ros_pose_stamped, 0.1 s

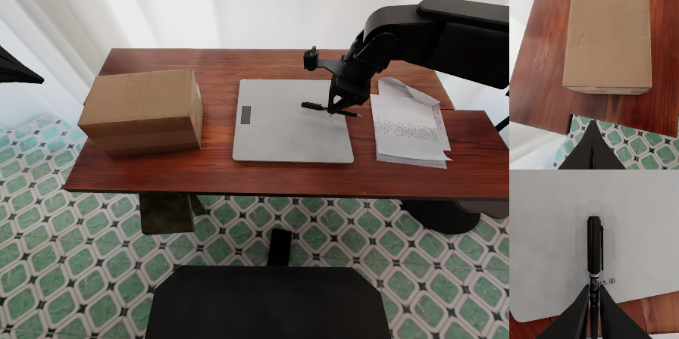R 602 -146 54, 4 19 -98, 96 -27 -2, 10. L 556 422 170, 31 -54 -78, -95 -16 -27, 0. Base. Camera 220 22 432, 50 2 -87, 1 -100 -1
right_pose: {position: {x: 0.6021, y: -0.1460, z: 0.0544}, orientation: {x: -0.795, y: -0.599, z: -0.072, w: 0.066}}
right_gripper: {position: 0.0103}
left_pose: {position: {x: 0.5563, y: 0.4224, z: 0.1703}, orientation: {x: 0.693, y: -0.642, z: 0.314, w: 0.099}}
left_gripper: {position: 0.0000}
base: {forward: 0.0000, left: 0.0000, turn_left: 0.000}

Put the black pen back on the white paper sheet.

right_pose: {position: {x: 0.6002, y: -0.1729, z: 0.0546}, orientation: {x: -0.793, y: -0.601, z: -0.072, w: 0.070}}
right_gripper: {position: 0.0000}
left_pose: {position: {x: 0.5564, y: 0.4224, z: 0.1703}, orientation: {x: 0.693, y: -0.642, z: 0.314, w: 0.099}}
